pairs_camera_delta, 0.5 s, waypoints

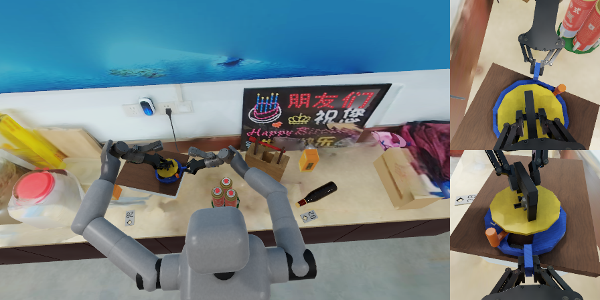R -218 103 1250, -89 27 37, -3 -84 55, 10. L -310 71 1196, 64 26 72, 27 80 -53, 23. Camera 1249, -2 -55 -83

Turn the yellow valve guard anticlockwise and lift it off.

R: position x=+0 y=+0 z=+0 rotation rx=+0.0 ry=+0.1 rz=+0.1 grip=-10 | L: position x=+0 y=+0 z=+0 rotation rx=-0.1 ry=-2.3 rz=-3.4 grip=-23
